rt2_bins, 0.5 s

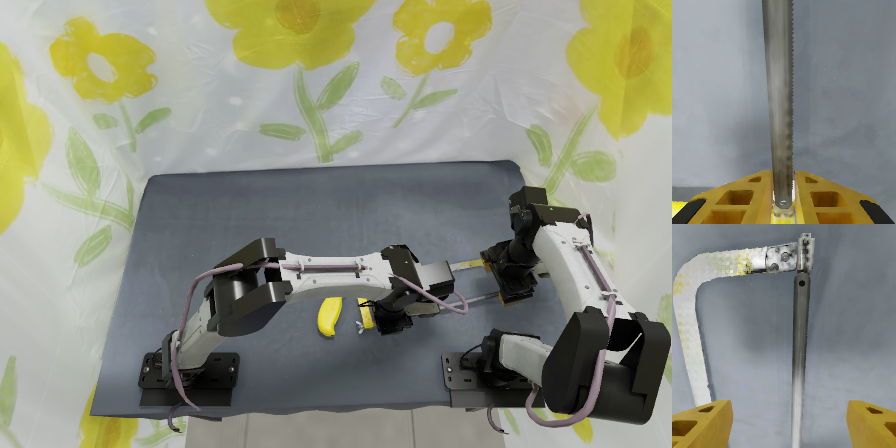R 163 -329 83, -1 1 -100, -97 -24 1, 57. L 100 -100 34, -1 0 -100, -97 -23 1, 9. Camera -146 -14 872, 50 2 -87, 0 -100 -2

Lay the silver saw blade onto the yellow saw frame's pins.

0 128 128 128 128 128 128 103 128 126 122 133 128 127 255
